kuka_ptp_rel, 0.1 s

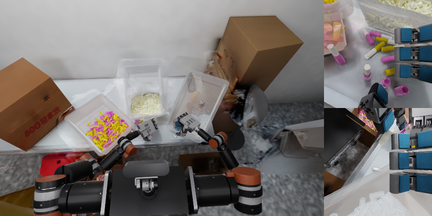R joints 122 -81 62 83 -133 26 -7, 439 -188 178, -23 29 -93, -97 -9 21, 3, tips -99 -73 130, -85 -89 119, -55 -96 105, -30 -110 99. L joints -116 -103 -44 67 157 22 48, 504 41 54, 32 44 -84, 87 -50 7, 26, tips -101 68 134, -94 107 131, -67 120 127, -39 132 120. Camera -103 -37 1370, 53 -4 -84, -5 -100 1

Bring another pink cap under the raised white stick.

R: PTP_REL {A1 0.02, A2 0.03, A3 -0.03, A4 -0.05, A5 0.05, A6 -0.03, A7 -0.04}
R: GRIP(2.2)
L: PTP_REL {A1 -0.03, A2 0.05, A3 -0.16, A4 0.03, A5 -0.27, A6 0.11, A7 0.54}
L: GRIP(28.0)
